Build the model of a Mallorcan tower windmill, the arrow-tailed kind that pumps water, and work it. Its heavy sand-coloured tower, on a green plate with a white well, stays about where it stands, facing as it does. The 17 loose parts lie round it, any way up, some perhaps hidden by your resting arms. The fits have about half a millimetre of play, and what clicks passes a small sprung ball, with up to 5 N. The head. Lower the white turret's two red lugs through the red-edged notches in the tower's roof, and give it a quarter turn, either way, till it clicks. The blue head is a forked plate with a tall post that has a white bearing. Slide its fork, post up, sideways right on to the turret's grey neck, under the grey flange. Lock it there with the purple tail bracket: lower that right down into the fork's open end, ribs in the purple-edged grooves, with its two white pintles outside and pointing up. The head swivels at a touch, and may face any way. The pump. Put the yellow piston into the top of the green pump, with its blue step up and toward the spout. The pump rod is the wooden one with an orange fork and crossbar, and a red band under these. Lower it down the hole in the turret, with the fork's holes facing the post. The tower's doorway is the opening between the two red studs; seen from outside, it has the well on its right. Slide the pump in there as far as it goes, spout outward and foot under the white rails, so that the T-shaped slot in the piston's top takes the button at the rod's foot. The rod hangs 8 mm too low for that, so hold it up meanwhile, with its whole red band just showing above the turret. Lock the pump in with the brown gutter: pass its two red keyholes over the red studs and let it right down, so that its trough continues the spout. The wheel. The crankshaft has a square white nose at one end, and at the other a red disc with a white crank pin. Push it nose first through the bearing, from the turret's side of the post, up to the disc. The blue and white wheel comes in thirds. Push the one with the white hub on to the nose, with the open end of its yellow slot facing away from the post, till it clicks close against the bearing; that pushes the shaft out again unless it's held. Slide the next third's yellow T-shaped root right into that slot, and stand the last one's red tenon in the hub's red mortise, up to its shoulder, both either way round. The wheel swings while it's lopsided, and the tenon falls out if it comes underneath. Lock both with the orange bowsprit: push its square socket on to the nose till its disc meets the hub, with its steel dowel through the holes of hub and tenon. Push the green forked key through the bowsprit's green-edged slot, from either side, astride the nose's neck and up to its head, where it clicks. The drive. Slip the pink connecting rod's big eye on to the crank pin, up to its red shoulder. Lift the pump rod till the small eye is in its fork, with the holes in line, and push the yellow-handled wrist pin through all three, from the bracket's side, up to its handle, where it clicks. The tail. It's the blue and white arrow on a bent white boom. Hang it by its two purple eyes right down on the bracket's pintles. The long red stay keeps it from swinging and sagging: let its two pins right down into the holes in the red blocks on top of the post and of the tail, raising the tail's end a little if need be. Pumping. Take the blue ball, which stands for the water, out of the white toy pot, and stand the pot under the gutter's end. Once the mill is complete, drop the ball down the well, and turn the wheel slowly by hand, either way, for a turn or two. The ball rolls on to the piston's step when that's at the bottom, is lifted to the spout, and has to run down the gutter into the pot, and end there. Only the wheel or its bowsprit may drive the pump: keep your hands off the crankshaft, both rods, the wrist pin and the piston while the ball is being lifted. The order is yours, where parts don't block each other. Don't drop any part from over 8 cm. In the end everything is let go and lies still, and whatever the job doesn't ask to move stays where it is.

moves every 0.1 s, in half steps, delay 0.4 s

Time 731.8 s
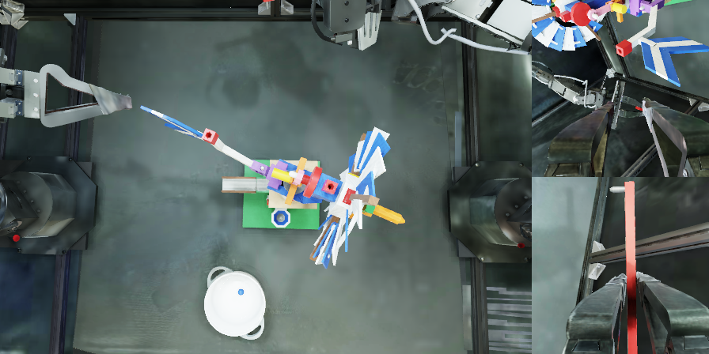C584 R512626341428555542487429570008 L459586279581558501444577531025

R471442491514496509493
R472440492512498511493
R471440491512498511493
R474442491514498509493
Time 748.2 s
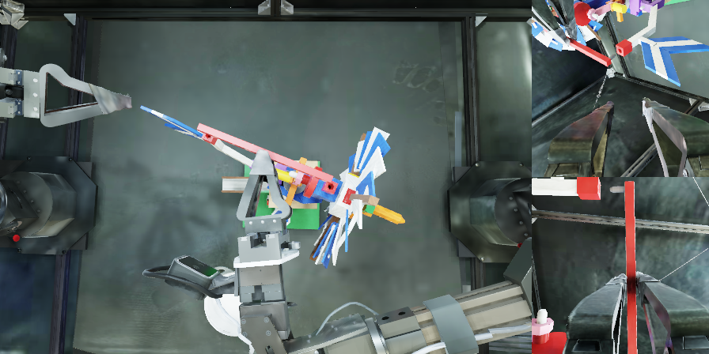C584 R495592268487507599490401506008 L459586279581558501444577531025

R502506499
R500508500
R502508499
R500508500497502500493
R500506500
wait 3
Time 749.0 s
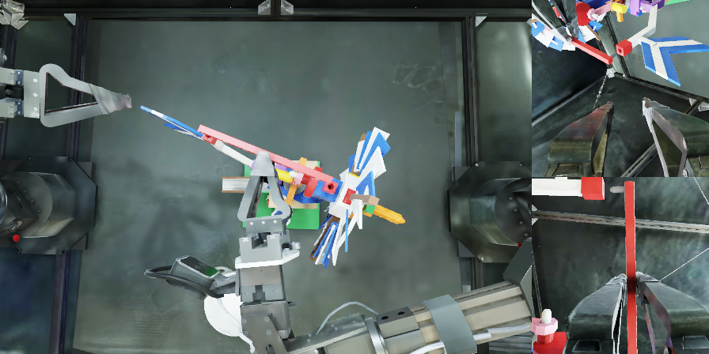C584 R495593268487507599490401506008 L459586279581558501444577531025

hold
hold
hold
hold
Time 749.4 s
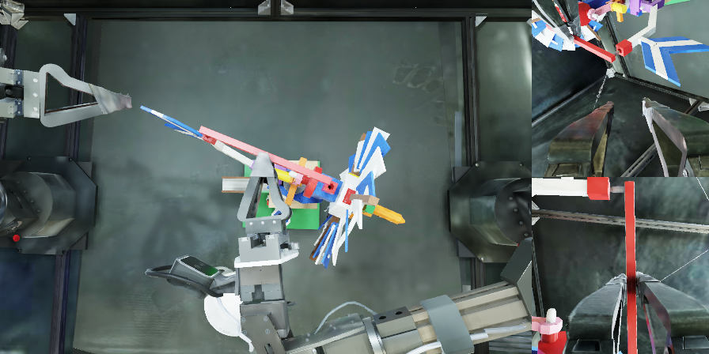C584 R495594267487508599489401506008 L459586279581558501444577531025

hold
R501504502
R501506502
R501506502
R501508502
R501512502
R501512502
R503512500
R502512499
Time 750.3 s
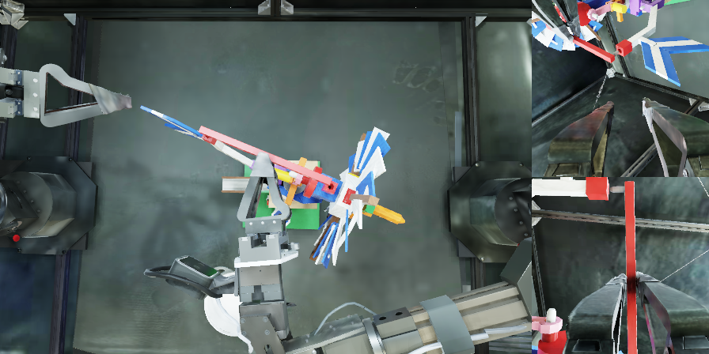C584 R495594267488508599490401507008 L459586279581558501444577531025

R503512500
R503512500
R502514499
R502512499
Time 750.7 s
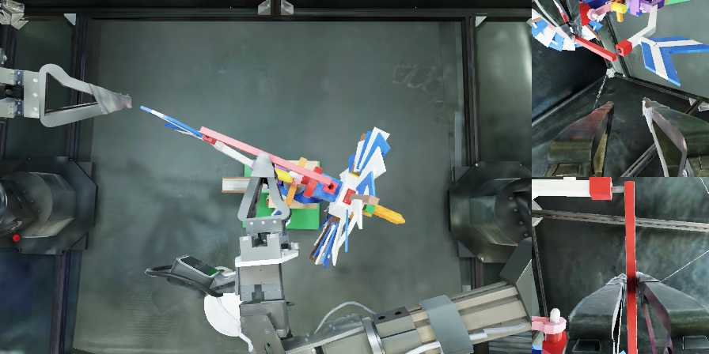C584 R495595267488508599491401507008 L459586279581558501444577531025

R502510499
R502508499
R502506499
R502506499
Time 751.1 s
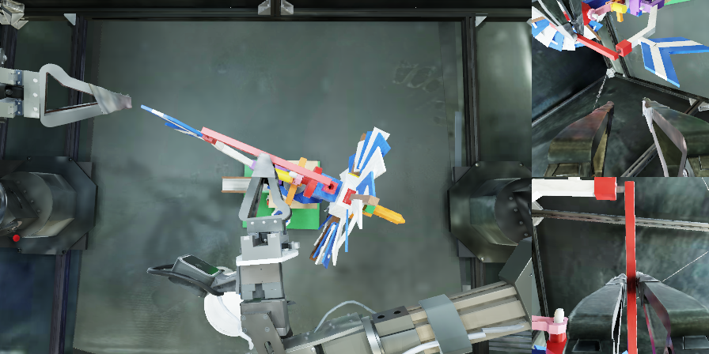C584 R496596267488508599491401507008 L459586279581558501444577531025

R502506499
R502506499
hold
hold
hold
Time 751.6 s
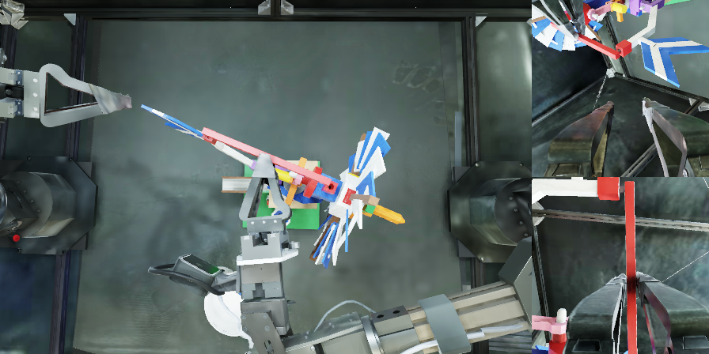C584 R496597267488508599490401507008 L459586279581558501444577531025

hold
hold
hold
R503498500501500502493
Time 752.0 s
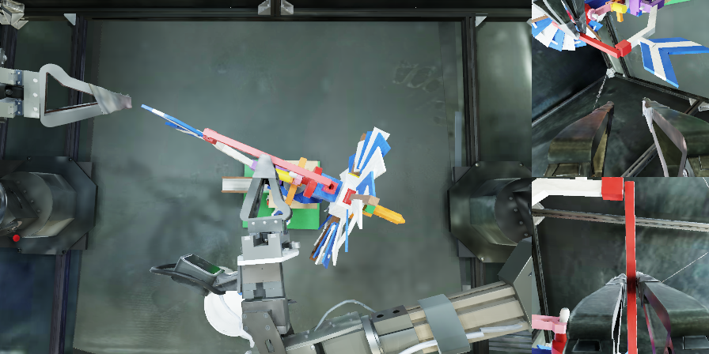C584 R496597267488508599490401507008 L459586279581558501444577531025

R504496499503500503493
R506492498502500506493
R506494498
R509490498
R509490498502500506493
R511488498501500507493
R509488498501500507493
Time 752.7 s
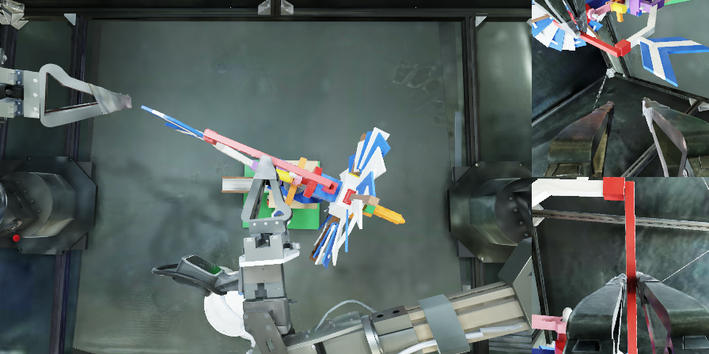C584 R496598267488506599491401505008 L459586279581558501444577531025

R507490499
R507490502
R506492500
R506492500
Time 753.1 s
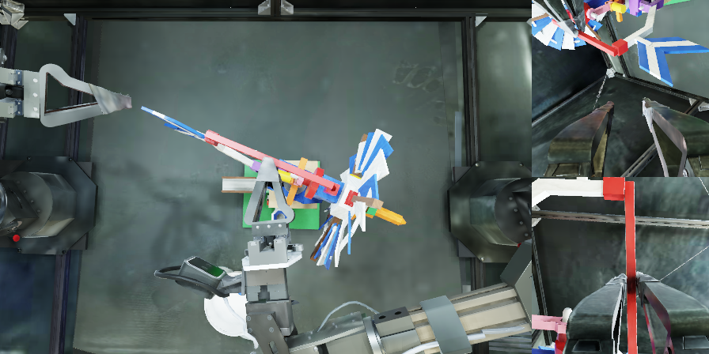C584 R497597266487505599493400504008 L459586279581558501444577531025

R506492500
R506492500
R503492500
R503494500
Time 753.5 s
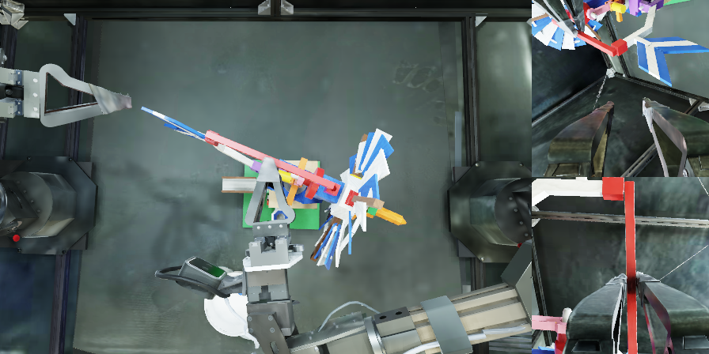C584 R497597266487504599493400503008 L459586279581558501444577531025

R501496502
hold
hold
hold
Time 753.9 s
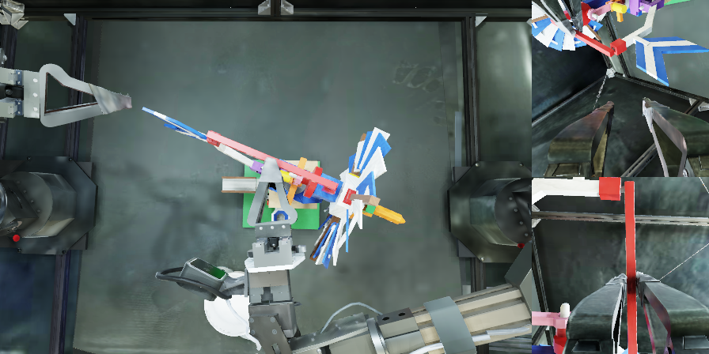C584 R497597266487505599494400504008 L459586279581558501444577531025

hold
R504498502
R506498500500500503493
R507500499
R504502499
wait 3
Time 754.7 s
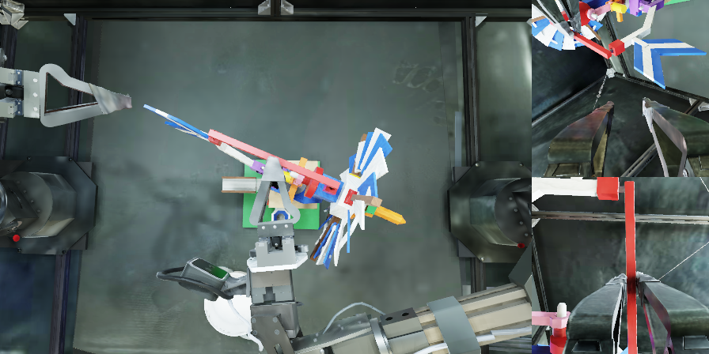C584 R498596267487505599495400504008 L459586279581558501444577531025

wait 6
R499502498
hold
hold
hold
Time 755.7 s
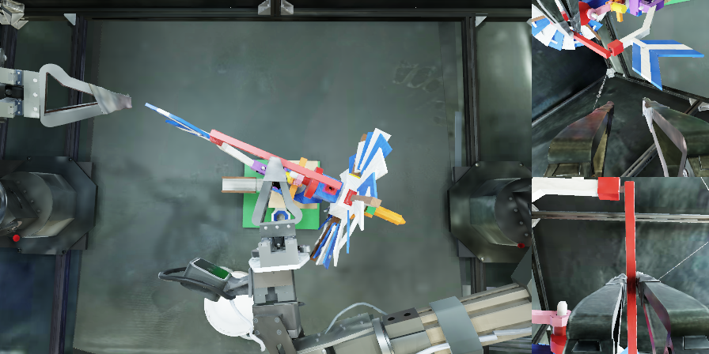C584 R499596266487505599496400504008 L459586279581558501444577531025

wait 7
R500506500501502502493
R500508500502502506493
R499508498
R499510498504500502493
R499514498504498502493
R497514500
R496510498
R497508500
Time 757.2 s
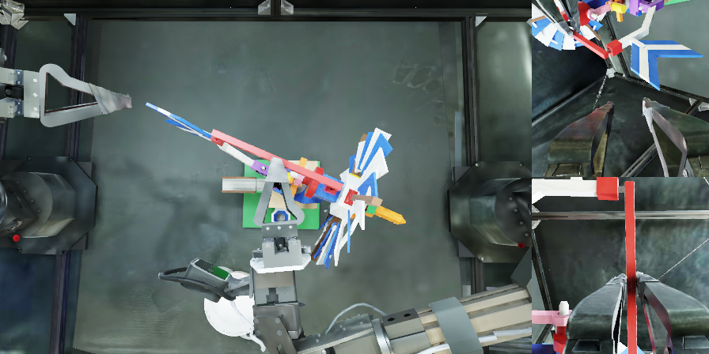C584 R499596266488504599500400504008 L459586279581558501444577531025

R497508500
R499508498
R499506498
R499504498
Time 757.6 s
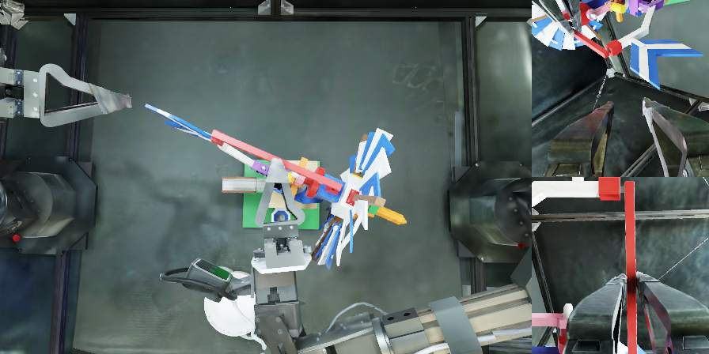C584 R499597266487503599501400503008 L459586279581558501444577531025

hold
hold
hold
hold
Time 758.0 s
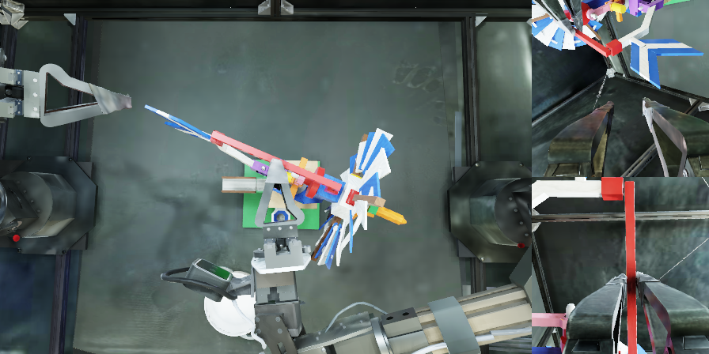C584 R499598266487503599500400503008 L459586279581558501444577531025

R500502500501500502493
R500504500503500503493
R500506500502500506493
R503508500
R503504500
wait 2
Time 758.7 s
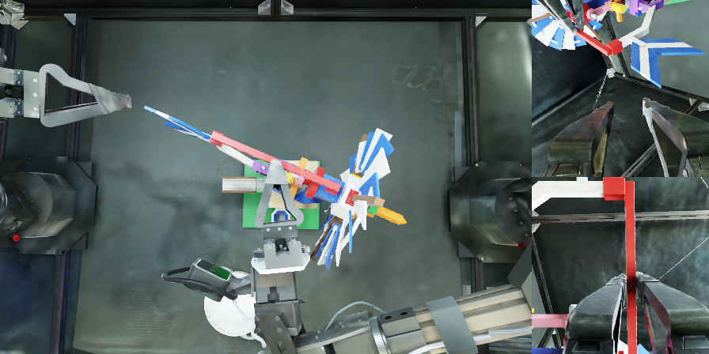C584 R499598266487501599502400501008 L459586279581558501444577531025

hold
hold
R500502500500502503515
R500502500500502503515
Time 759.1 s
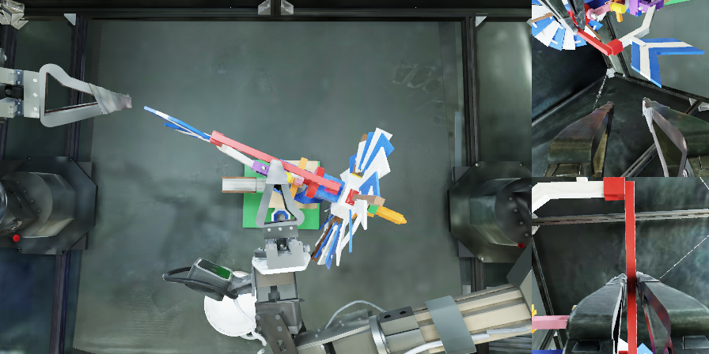C584 R499598266487500599503400501008 L459586279581558501444577531025

R500502500500500500512
hold
hold
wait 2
R501498492
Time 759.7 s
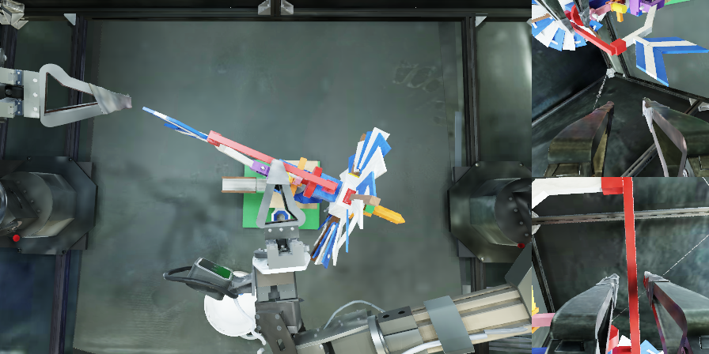C584 R499599266487500599503400501022 L459586279581558501444577531025

R502498487
R503498479
R502498477
R500498484
R499500487
R499500487
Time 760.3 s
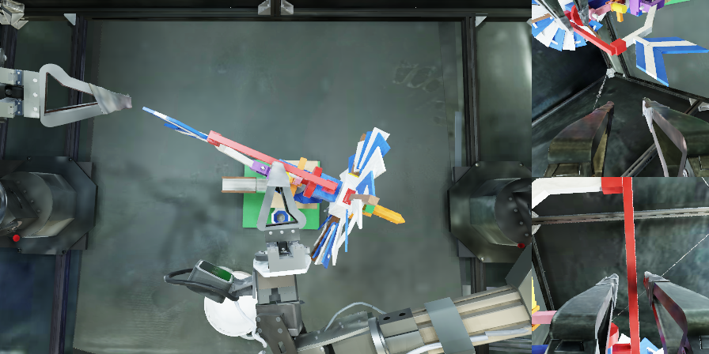C584 R499599265487500599503400501022 L459586279581558501444577531025

R499498487
R500498484
R501498486
R499498487
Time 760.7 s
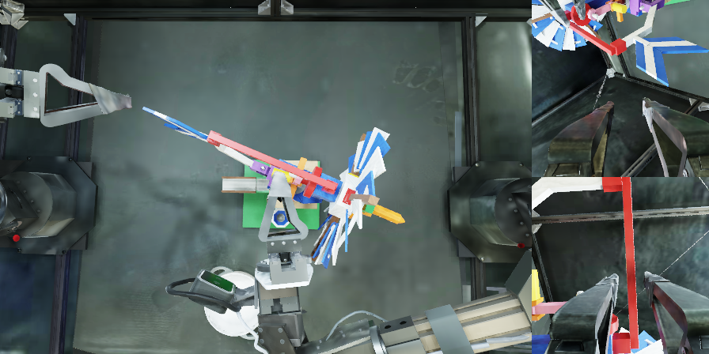C584 R500599262487500599503400500022 L459586279581558501444577531025

R501498489
R499498490
R499498490
R498498489
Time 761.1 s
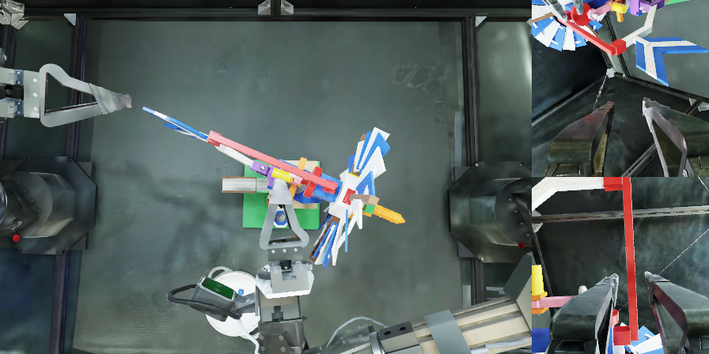C584 R500599260487500599503400500022 L459586279581558501444577531025

R499498487
R499498487
R501496489
R499498490
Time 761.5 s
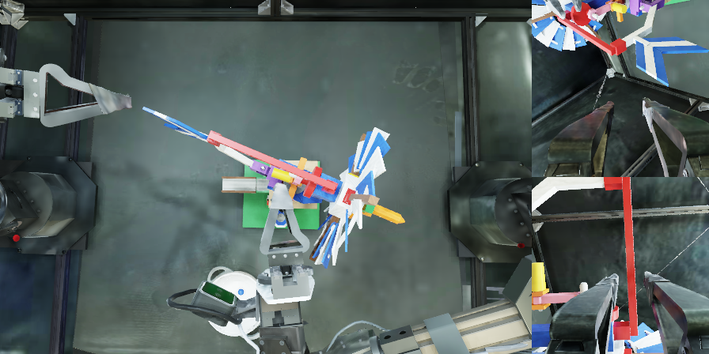C584 R500599259487500599503400500022 L459586279581558501444577531025

R499498490
R499498493
R498498494
R499498496
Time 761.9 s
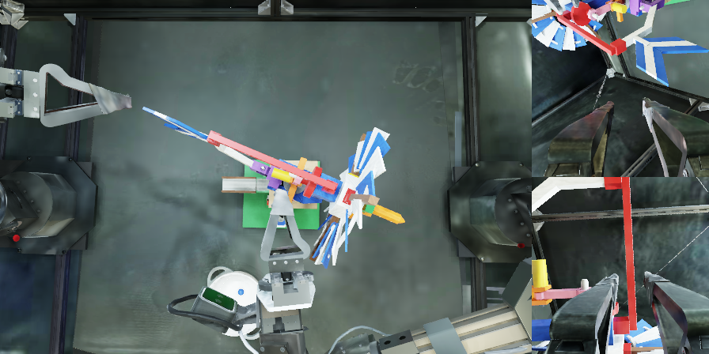C584 R500599257487500599503400500022 L459586279581558501444577531025

hold
hold
hold
hold
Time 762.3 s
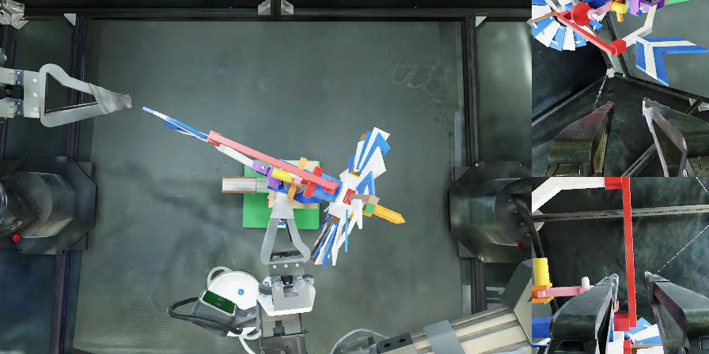C584 R500599256487500599503400500022 L459586279581558501444577531025

hold
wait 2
R499490498
R497478497
R496468495
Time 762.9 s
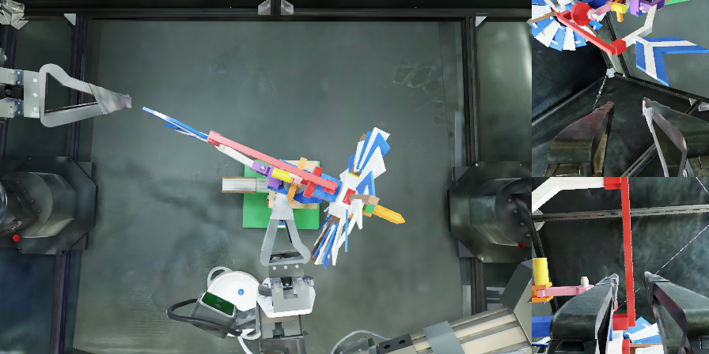C584 R500599256487500599503400501022 L459586279581558501444577531025

R497468497
R497470497 L503508492500498503500
R499472498 L504516483500498506500
R499472498 L507522475501498507500
R500468500 L506528473501498510500
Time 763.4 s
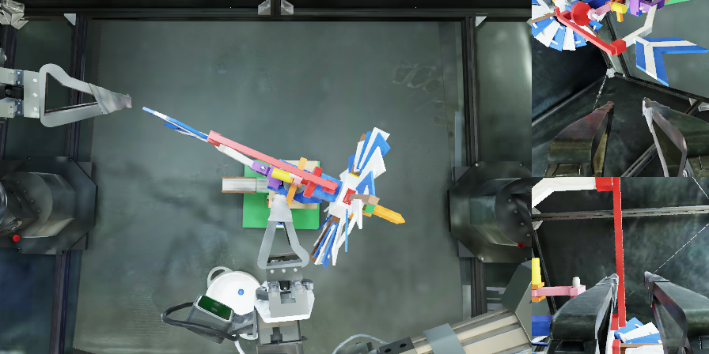C584 R500596256487501599502400501022 L459586279581558501444577531025

R500468497 L507528475501498510500
R500470500 L506526479501498507500
R503470500 L506526479501498507500
R503468500 L506528476501498507500
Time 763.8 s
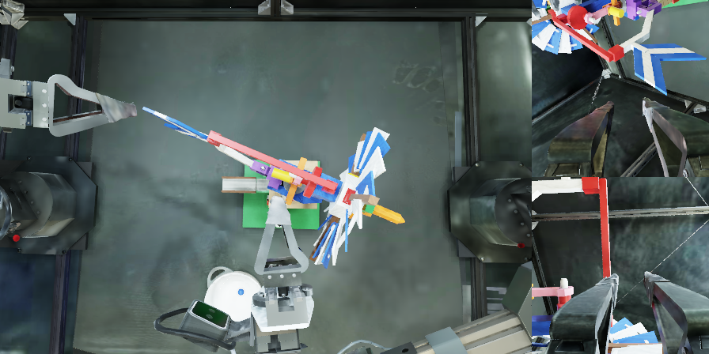C584 R499592255487501599502400501022 L460588276579561502441575529025

R503464500500498503500 L507526475501498507500
R503460500 L507528475501500507500
R504458502 L506528476502498509500
R507456502 L506530476502498509500
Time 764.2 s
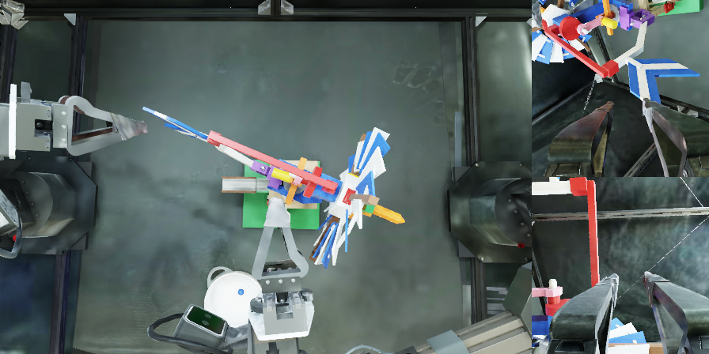C584 R499588255487500599501400501022 L462592272576565503437573528025

R508460503500498506500 L506526479501500507500
R510456502500498506500 L506526482501498507500
R511452504500498506500 L507528481502498509500
R514448504500500506500 L509530477502498509500
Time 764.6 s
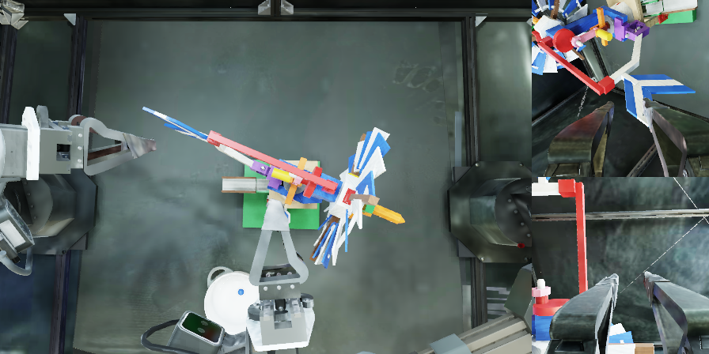C584 R498585254487500599500400500022 L463596268574567504434570526025

R514448504501500507500 L509532474501498510500
R515450505498500507500 L509530477502498509500
R515448505498500507500 L507530475502500509500
R515448505498500507500 L506530476502500509500
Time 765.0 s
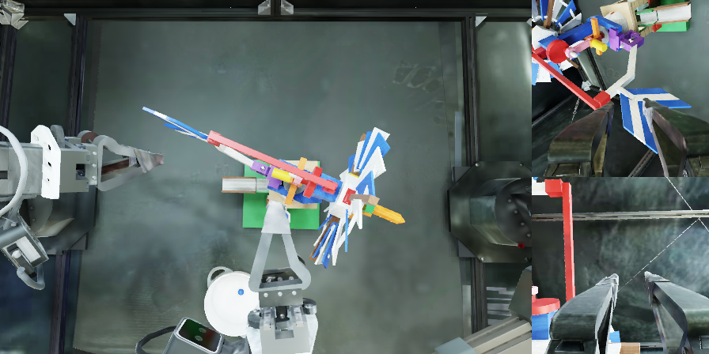C584 R498581254486500599500400500022 L464599265571570505431568525025

R520460504500500506500 L506530476502498509500
R522472504500500506500 L506530476502498509500
R525478505 L506530476502498509500
R525484505 L507530478502498509500
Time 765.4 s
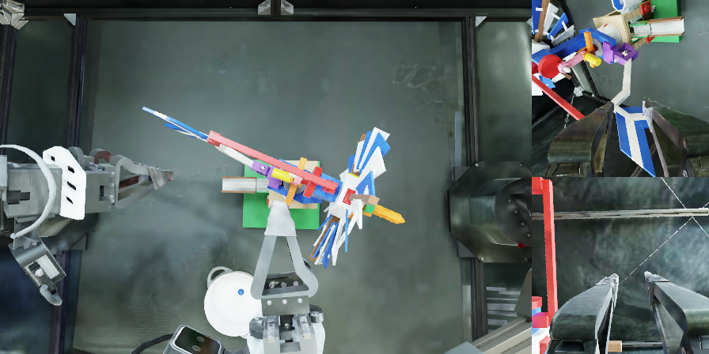C584 R499575254487500599500400500022 L465604260567574506427565523025

R525486505 L506528476502498509500
R527488503 L505528475502500509500
R525490505 L504528478502500509500
R522490504 L504522483502500506500
